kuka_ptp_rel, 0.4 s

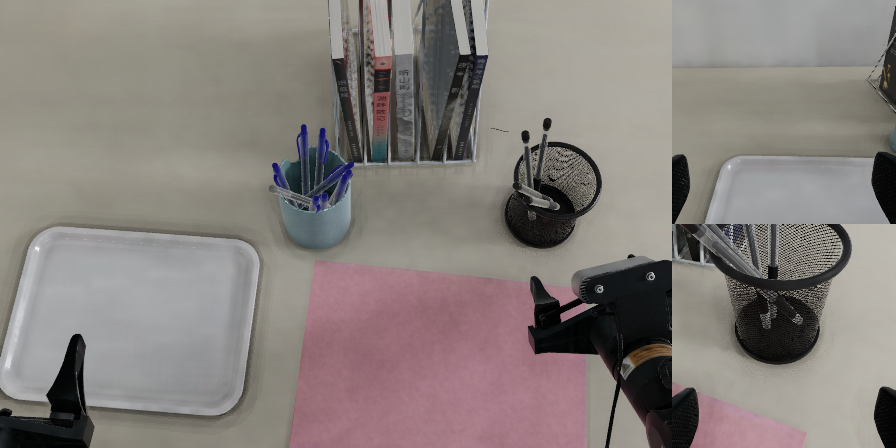R joints 11 95 -6 -1 -51 -1, 290 -241 59, 81 15 -57, 21 -98 4, 96. L joints -4 2 0 0 19 -1, 181 285 183, 96 -5 -26, -5 -100 0, 100. Camera 3 -4 853, 40 2 -92, 1 -100 -2

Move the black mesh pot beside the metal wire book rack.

R: PTP_REL {A1 0.77, A2 4.59, A3 0.05, A4 0.34, A5 -7.50, A6 0.86}
R: GRIP(97.1)
